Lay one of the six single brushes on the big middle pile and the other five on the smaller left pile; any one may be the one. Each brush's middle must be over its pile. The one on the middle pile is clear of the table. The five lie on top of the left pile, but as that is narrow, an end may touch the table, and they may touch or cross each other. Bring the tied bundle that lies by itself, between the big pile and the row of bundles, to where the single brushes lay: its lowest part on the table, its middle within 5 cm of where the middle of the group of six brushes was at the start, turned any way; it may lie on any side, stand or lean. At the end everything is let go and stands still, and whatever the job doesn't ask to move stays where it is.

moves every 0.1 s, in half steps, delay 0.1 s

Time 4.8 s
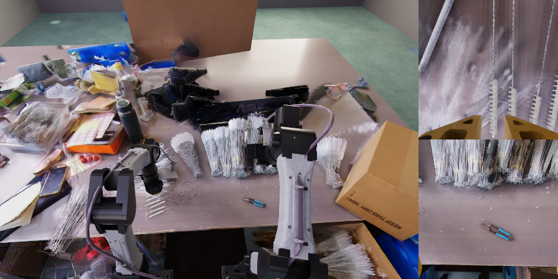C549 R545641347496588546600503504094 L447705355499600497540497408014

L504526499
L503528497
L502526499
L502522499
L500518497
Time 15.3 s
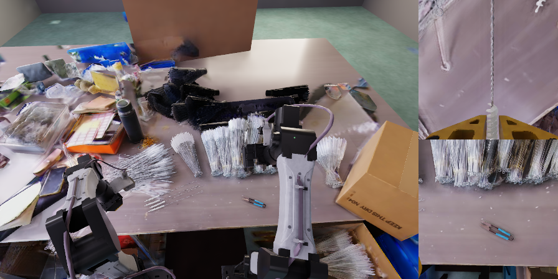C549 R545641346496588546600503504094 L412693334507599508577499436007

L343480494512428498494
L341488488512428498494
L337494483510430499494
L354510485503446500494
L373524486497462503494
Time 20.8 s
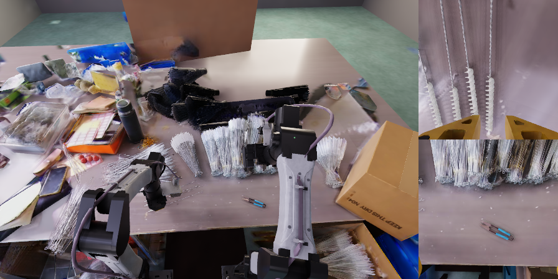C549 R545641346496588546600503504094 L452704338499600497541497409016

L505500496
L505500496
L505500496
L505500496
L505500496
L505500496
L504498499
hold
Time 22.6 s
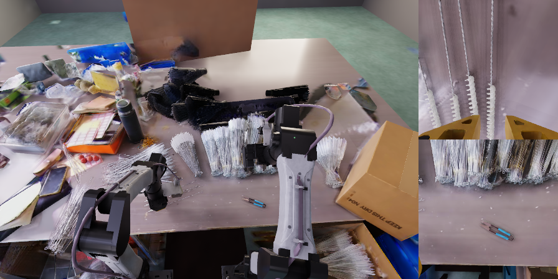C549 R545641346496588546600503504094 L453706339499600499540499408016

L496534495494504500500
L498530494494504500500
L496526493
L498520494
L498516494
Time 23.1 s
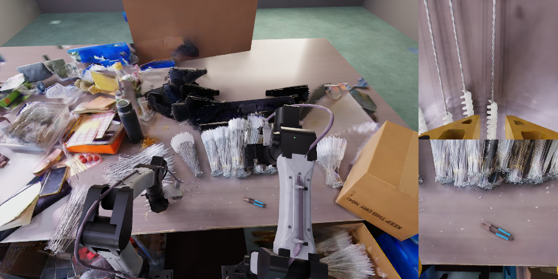C549 R545641346496588546600503504094 L453711339499600498540498408016

L496508495
L498502494
L496502495497502500484
L497502497497502500484
L497502497497502500494
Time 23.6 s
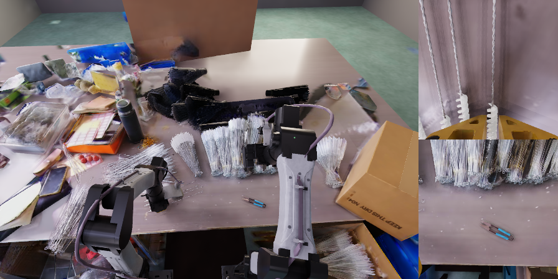C549 R545641346496588546600503504094 L453711339499600498540498408007

L497502497497502500494
L497502497497502500494
L492466509505502493494
L487430522514500488494
L464400525520500480494
L445382534526502475494
L409400522523494481494
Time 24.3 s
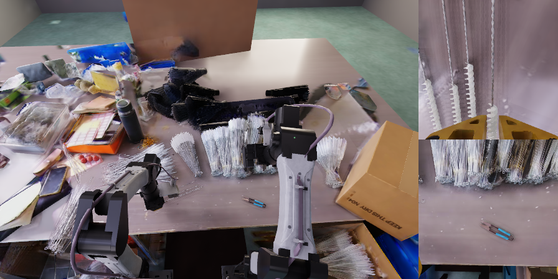C549 R545641346496588546600503504094 L449703339504600499542498409007

L387420514518490487494
L367448507511474491494
L360466505509462492494
L358478502509450495494
L360486495506444495494
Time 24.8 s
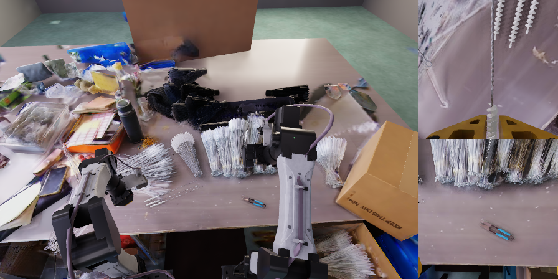C549 R545641346496588546600503504094 L422692338509599507562500421007

L363484493507438496494
L362484491509434495494
L361486487509430495494
L355488483510428497494
L354498479507430499494
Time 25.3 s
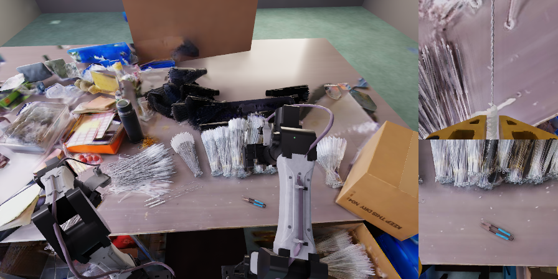C549 R545641346496588546600503504094 L392692334506599511589500454007

L353506475506434498494
L370522476500450500494
L386532476494464502494
L419540487488480505494
L438542492485490507494
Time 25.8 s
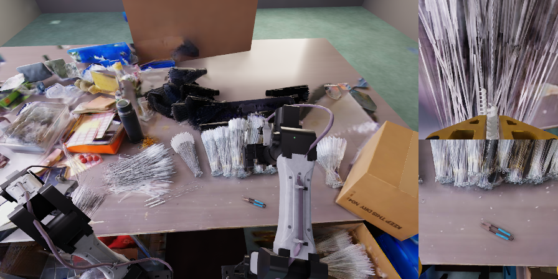C549 R545641346496588546600503504094 L368698329504599510599498487007

L462534495487494506494
L476526497490496506494
L486518496493496504494
L496516493493496501494
L499514496
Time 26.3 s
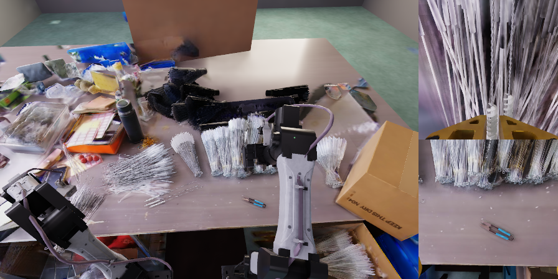C549 R545641346496588546600503504094 L364705327503600503599497489007

L500510497
L500510497
L500508500
L502508499
L500508500
L500508500
L500508500
L500508500
L500508500
L500506500
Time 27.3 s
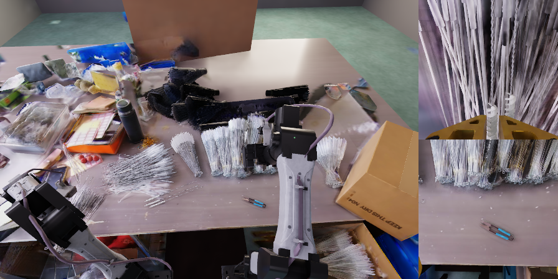C549 R545641346496588546600503504094 L364705327503600501599497490007

hold
hold
hold
L500500500501500502514
L500500500501500502509
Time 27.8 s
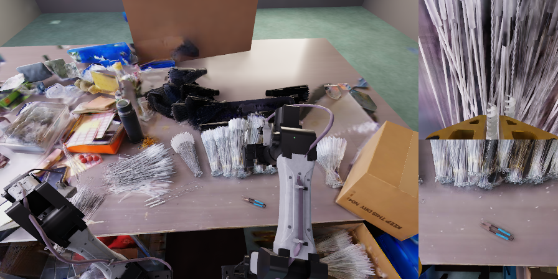C549 R545641346496588546600503504094 L364706327503600500600497491008

L500500500500500500506
hold
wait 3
L517476501501502502500
L529450504
L566438510503506503500
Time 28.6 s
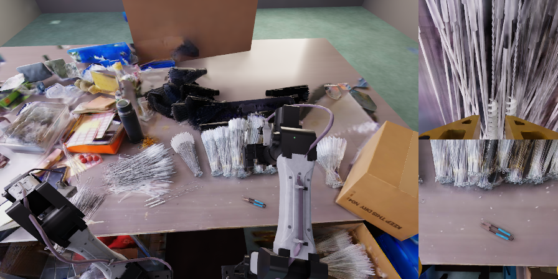C549 R545641346496588546600503504094 L364706327504600500599496490016

L591428518505512506500
L622434523506528508500
L637446526505542506500
L646460524501556504500
L644468522501564504500
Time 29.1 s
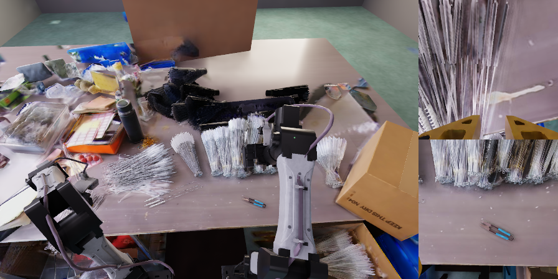C549 R545641346496588546600503504094 L387696332502600500596498472016

L643476518501572504500
L639480516501574504500
L640484518501576504500
L642490519503574503500
L643504521498566501500
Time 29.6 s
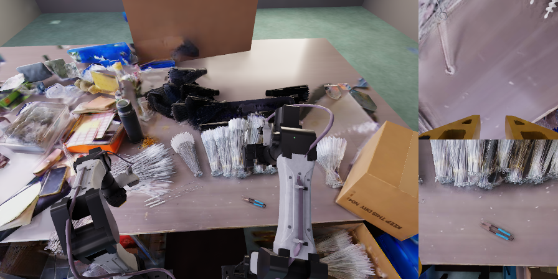C549 R545641346496588546600503504094 L419694338501600498571498430016

L641518522498558501500
L625526518498538501500
L608534514498518501500
L575540508
L554540505500494500500
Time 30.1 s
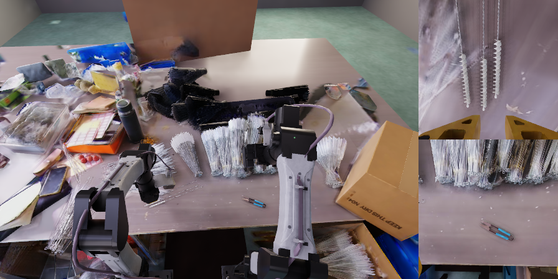C549 R545641346496588546600503504094 L448698343499600497542498409016

L526536499497492500500
L512530495497492500500
L502518496
L502510496
L500504497
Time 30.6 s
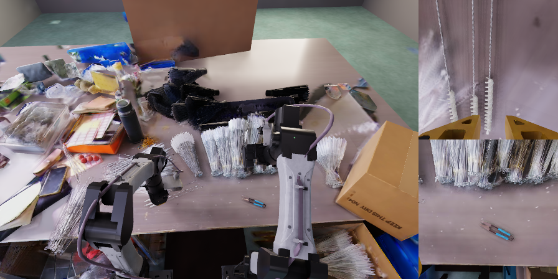C549 R545641346496588546600503504094 L453704344499600496545497411016

L500504497
L500504497
L500504497
L500504497
hold
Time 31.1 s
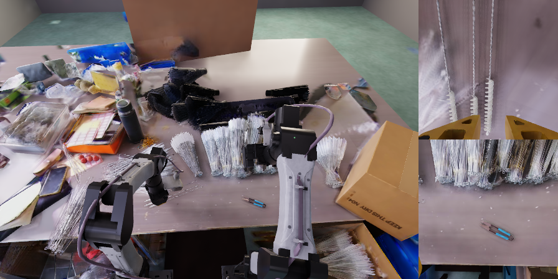C549 R545641346496588546600503504094 L453704344499600496545497411016

hold
hold
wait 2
L500506500502502499500
L500512500502506499500
L499520498500506500500
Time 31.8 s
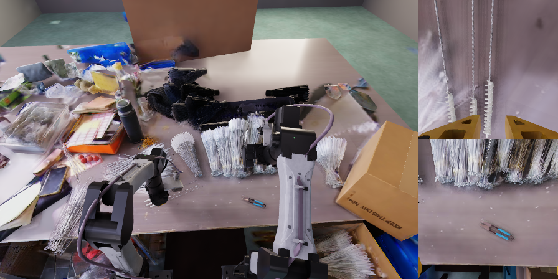C549 R545641346496588546600503504094 L453705343499600496545497411016

L500526500500508500500
L499530498497508500500
L499530496497508500500
L499526496497508500500
L499520496497506500500
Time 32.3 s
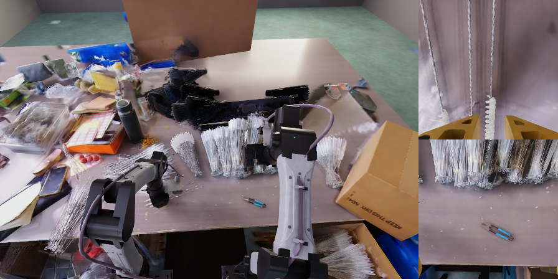C549 R545641346496588546600503504094 L453710344499600497544498410016

L499516498497506500500
L499512498
L499504498
L499498498
L499498498500504500484
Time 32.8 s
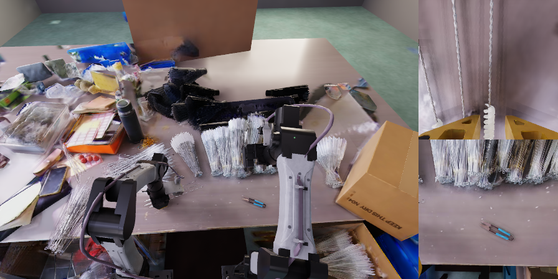C549 R545641346496588546600503504094 L453712343499600497543497410016

L499498498500504500484
L499498498500504500494
L499498498500504500494
L499498498500504500494
L493460511508502494494
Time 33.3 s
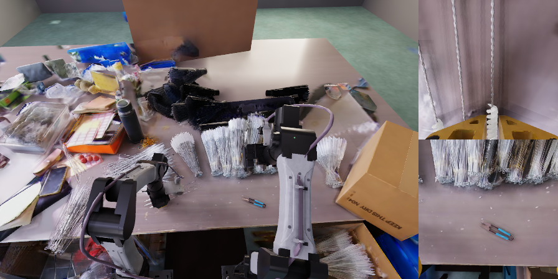C549 R545641346496588546600503504094 L453712343499600497543498410007

L487422522515500487494
L461392522522500479494
L436376530528500474494
L398394518523488481494
L373416508518478487494
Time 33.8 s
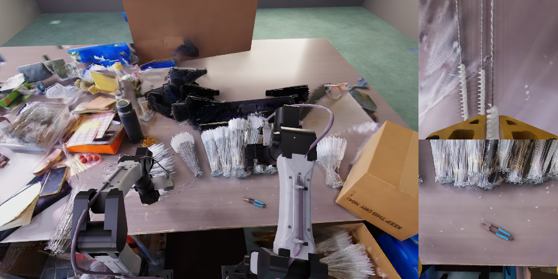C549 R545641346496588546600503504094 L444699343507600502546498411007

L354448497512460493494
L346466494509446495494
L348474490509436495494
L351480487509430495494
L353484480509426495494
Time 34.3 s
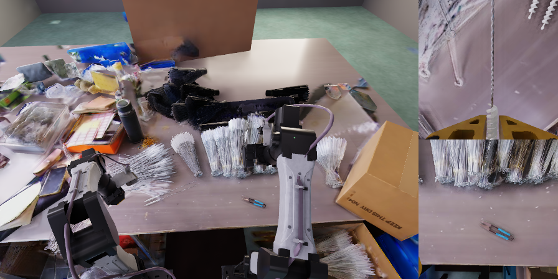C549 R545641346496588546600503504094 L413692339508599508574500432007

L349484479510422497494
L343490472510422497494
L338498466509424498494
L356514469503440500494
L376528474497456503494
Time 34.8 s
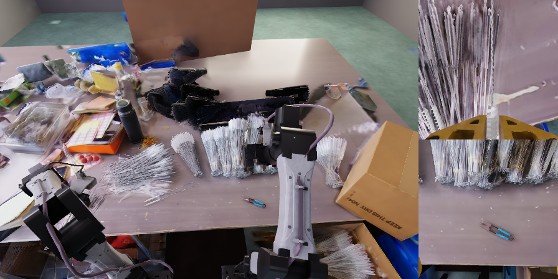C549 R545641346496588546600503504094 L382694331504599512597499476007

L412538483490474503494
L432542487485484507494
L457534492485490507494
L473526496488492507494
L485516497493494504494
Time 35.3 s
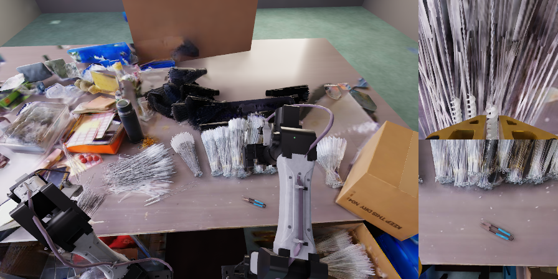C549 R545641346496588546600503504094 L370704327504600504599497488007

L495514494493494501494
L499512496496496498494
L499510496
L499508498
L499508498
L499508498
L499508498
L499508498
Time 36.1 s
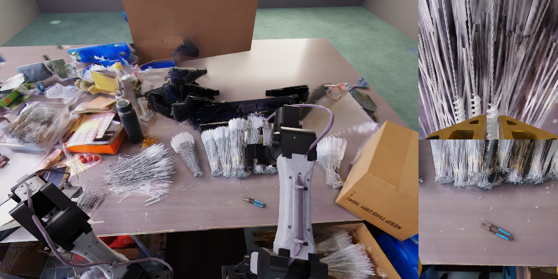C549 R545641346496588546600503504094 L370705326503600502599497489007

L499506498
L499504498
hold
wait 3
L499504498
hold
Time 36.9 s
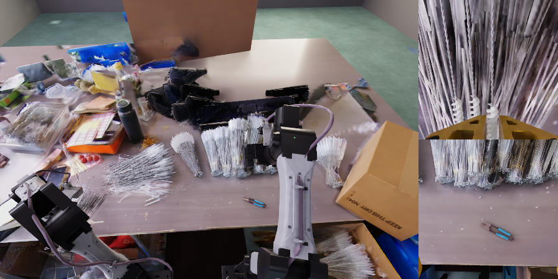C549 R545641346496588546600503504094 L370706326503600501599497489007

hold
hold
hold
L498498501498500501514
L498498501500500500509
L498498501500500500505
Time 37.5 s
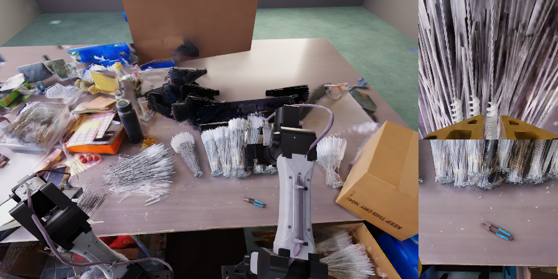C549 R545641346496588546600503504094 L370706326503600501599497490013

hold
hold
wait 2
L510472505503500503500
L522446508
L557434518504508505500
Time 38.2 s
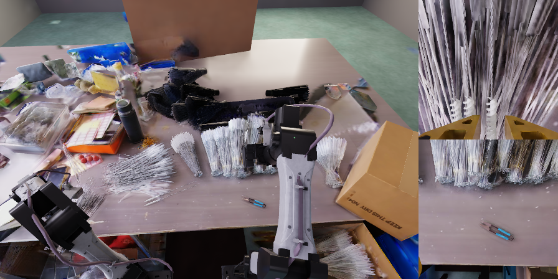C549 R545641346496588546600503504094 L371706326504600500599496491015

L580424530506516510500
L609432533506534508500
L629448530502550506500
L631464525500562503500
L627470524501570504500
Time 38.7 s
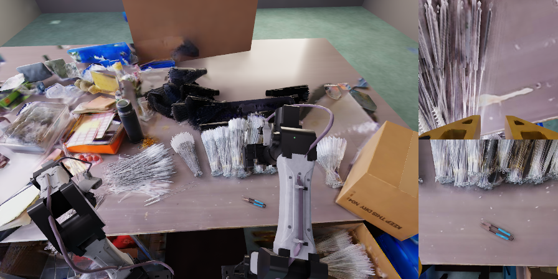C549 R545641346496588546600503504094 L391696332502600500596498471015

L617476521501572504500
L613480520501574504500
L616486520500576503500
L619490520500576503500
L627504524500574503500
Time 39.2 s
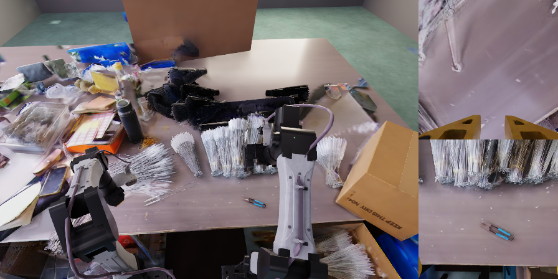C549 R545641346496588546600503504094 L417694339501600498571498430015

L633518527498568501500
L620526522498548501500
L602530521500528503500
L571540510498510501500
L552544506
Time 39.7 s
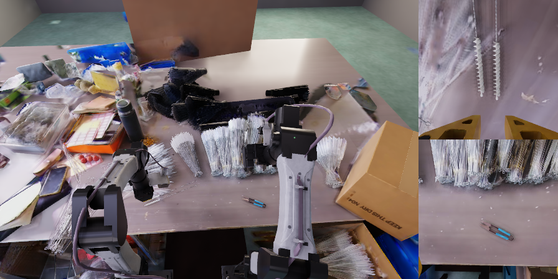C549 R545641346496588546600503504094 L443698345500600497539498408015

L526538499
L513530494
L505518493
L502510493
L502504496
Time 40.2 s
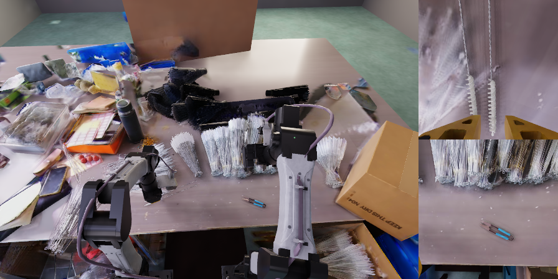C549 R545641346496588546600503504094 L447704346499600497540497408015

L502504496
L502504496
L502504496
L502504496
L502504496
L502502496
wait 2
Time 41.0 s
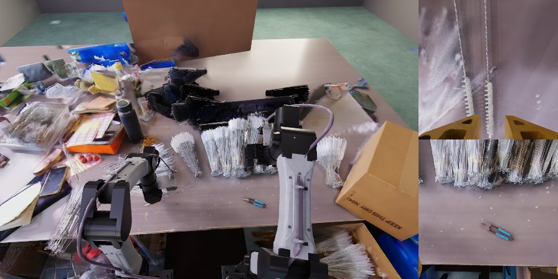C549 R545641346496588546600503504094 L448704345499600496540497408015

hold
R482510510500498500490 L498506501
R466518521499496498490 L498512501500498500500
R437538537496492498495 L498522501
R418556548492490499500 L497528500
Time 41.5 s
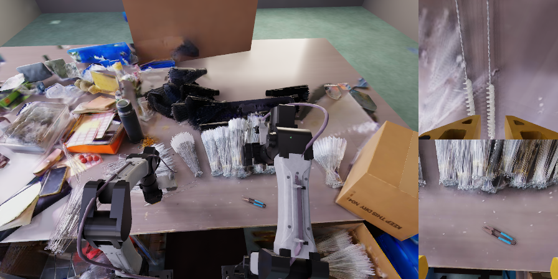C549 R541641349494588548600502508085 L448705346499600497540498408015

R401576560487488498500 L497530497497496500500
R394584566483486496500 L497528497
R389588567485484494500 L496524498
R389588570486482493500 L496522498
R391588569486480493500 L497516497
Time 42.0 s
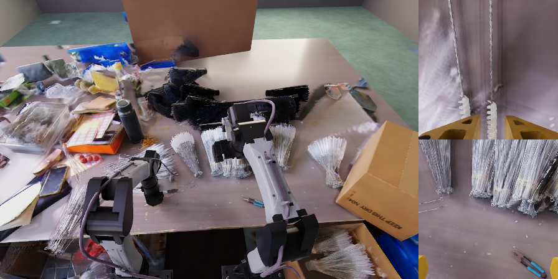C549 R519655363488590541597502524085 L448711346499600497541498409015

R392586570489480493500 L497512497
R391578576493482495500 L496502498
R391576576497486497500 L496498498
R406574571500492497500 L496498498498498501485
R421574561 L497498500500498500485
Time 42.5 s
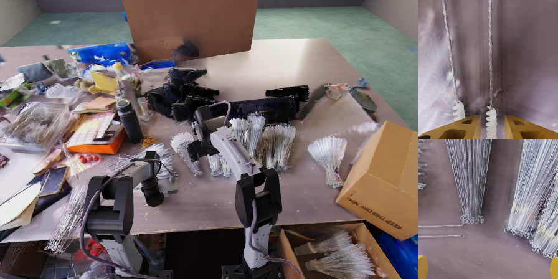C549 R496675377486594531592501538085 L447712346499600497541498409011

R446562548 L491462511508498494494
R460552539 L486426520515496490494
R475536529 L464396517521498482494
R482526523 L443376519528500477494
R487512516 L410390502524494479494
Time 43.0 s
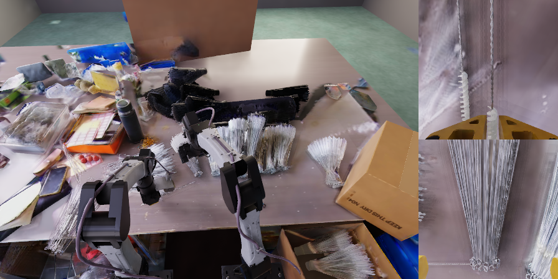C549 R487688385486594530592501539085 L444704344503600499545498411007

R489506512 L389410489520490486494
R489504509 L373434476516476491494
R489502509 L366446474516466494494
R489502509 L365462467515454496494
R489502509 L365474464512446495494
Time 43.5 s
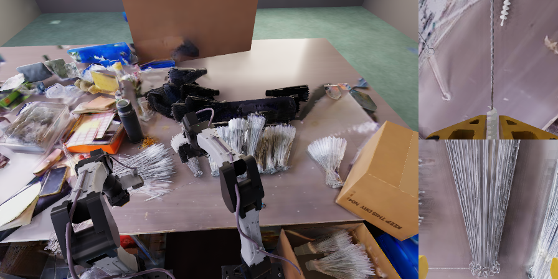C549 R487688385486594531592501539085 L418694338508600505564498423007

R489502509 L367476460510442497494
R491504508 L367478460510438497494
R492504506 L365482454510436497494
R495502504 L362484451512432498494
R498500504 L361492447510436499494
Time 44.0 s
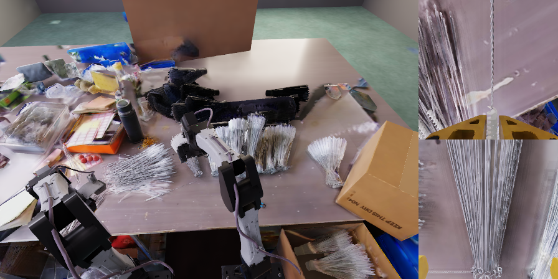C549 R486689386486594531592500539085 L390692326505599510590500457007

R497500503 L363500443508442501494
L379514450503458503494
L393526457497470503494
L424532472491484505494
L444536480487492506494
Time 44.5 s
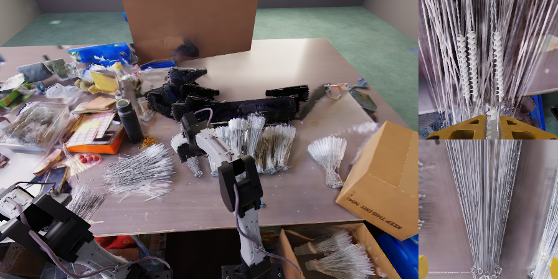C549 R486689386487594531592500539085 L367698315503599510599498488007

L471532485487498503494
L485528489488498502494
L491516492494498502494
L496508493496498501494
L503506495
